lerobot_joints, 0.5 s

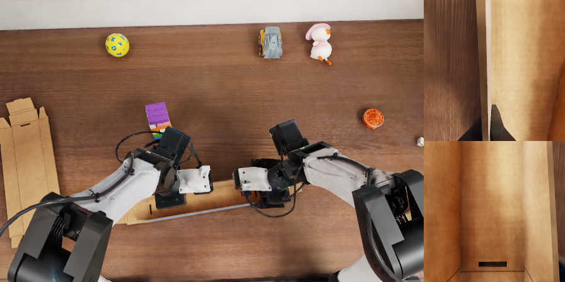R joints 19 100 46 -29 -29 -77, 244 -80 14, -6 50 -86, 99 13 0, 73. L joints -27 97 48 -36 5 57, 246 110 17, 4 -12 -99, -99 -13 -3, 2. Camera 33 30 896, 37 -1 -93, -3 -100 0
{"right_j1.pos": 19.2, "right_j2.pos": 100.2, "right_j3.pos": 46.1, "right_j4.pos": -29.0, "right_j5.pos": -28.7, "right_j6.pos": -76.8, "right_grip.pos": 73, "left_j1.pos": -26.8, "left_j2.pos": 97.2, "left_j3.pos": 48.5, "left_j4.pos": -35.8, "left_j5.pos": 4.5, "left_j6.pos": 56.6, "left_grip.pos": 2}

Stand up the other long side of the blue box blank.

{"right_j1.pos": 19.5, "right_j2.pos": 100.1, "right_j3.pos": 45.8, "right_j4.pos": -28.9, "right_j5.pos": -27.8, "right_j6.pos": -76.9, "right_grip.pos": 65, "left_j1.pos": -27.3, "left_j2.pos": 98.8, "left_j3.pos": 45.9, "left_j4.pos": -35.9, "left_j5.pos": 3.3, "left_j6.pos": 55.7, "left_grip.pos": 0}
